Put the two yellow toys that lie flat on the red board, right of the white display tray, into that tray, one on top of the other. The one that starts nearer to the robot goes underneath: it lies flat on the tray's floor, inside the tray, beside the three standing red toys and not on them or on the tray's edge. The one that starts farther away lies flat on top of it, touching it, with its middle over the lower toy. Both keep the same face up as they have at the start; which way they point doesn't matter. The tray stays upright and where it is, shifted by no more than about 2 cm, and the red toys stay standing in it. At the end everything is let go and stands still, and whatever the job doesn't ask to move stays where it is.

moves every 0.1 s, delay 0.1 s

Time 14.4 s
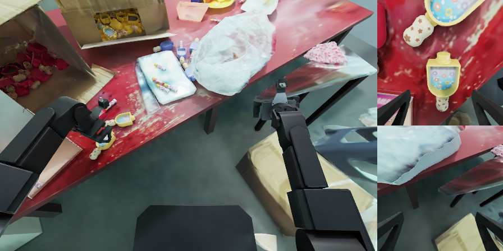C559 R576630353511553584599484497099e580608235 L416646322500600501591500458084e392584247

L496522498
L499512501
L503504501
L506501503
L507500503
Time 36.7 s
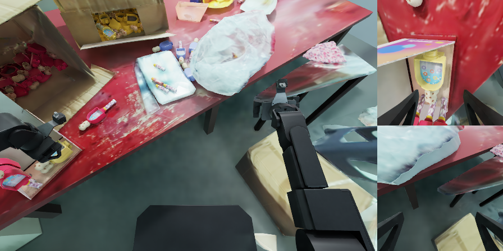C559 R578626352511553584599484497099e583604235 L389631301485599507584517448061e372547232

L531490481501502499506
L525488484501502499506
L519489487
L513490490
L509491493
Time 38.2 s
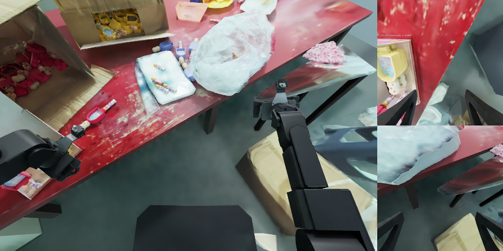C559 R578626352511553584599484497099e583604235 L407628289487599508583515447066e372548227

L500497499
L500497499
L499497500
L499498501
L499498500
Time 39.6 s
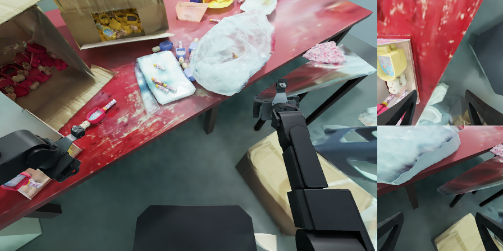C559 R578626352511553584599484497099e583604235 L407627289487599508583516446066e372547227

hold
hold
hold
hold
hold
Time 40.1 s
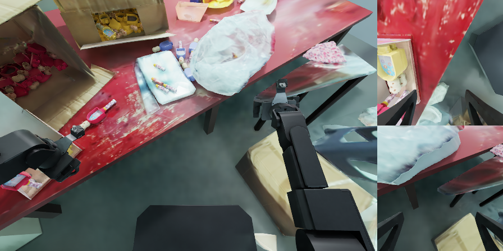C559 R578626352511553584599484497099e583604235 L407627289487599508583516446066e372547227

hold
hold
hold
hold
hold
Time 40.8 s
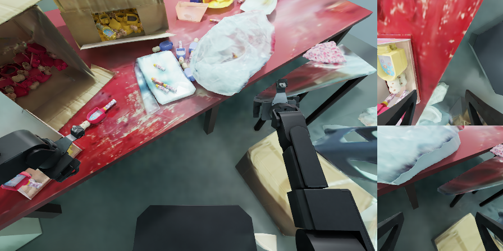C559 R578626352511553584599484497099e583604235 L407627289487599508583516446066e372547227

done
